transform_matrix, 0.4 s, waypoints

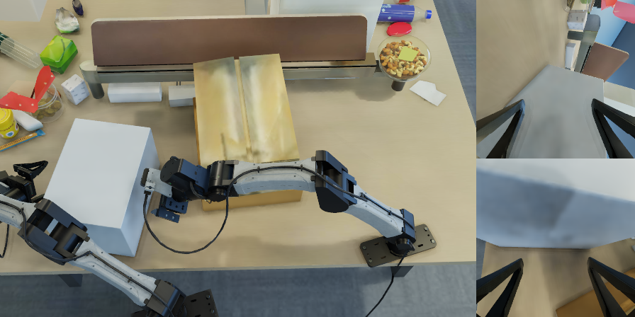R 283 268 123, 45 58 -68, 88 -43 21, 97. L 424 548 109, 61 -69 -39, 40 -16 90, 98. Camera -350 255 1276, 50 -16 -85, -30 -95 0
right matrix: 0.174 0.877 0.448 0.283 0.695 -0.432 0.576 0.268 0.698 0.211 -0.684 0.123; gripper: 0.097
left matrix: 0.686 0.398 0.609 0.424 0.705 -0.160 -0.691 0.548 -0.178 0.903 -0.390 0.109; gripper: 0.098

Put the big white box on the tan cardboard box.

right matrix: 0.164 0.881 0.443 0.301 0.646 -0.436 0.627 0.307 0.746 0.183 -0.641 0.126; gripper: 0.098
left matrix: 0.731 0.396 0.555 0.406 0.653 -0.172 -0.737 0.511 -0.196 0.902 -0.385 0.112
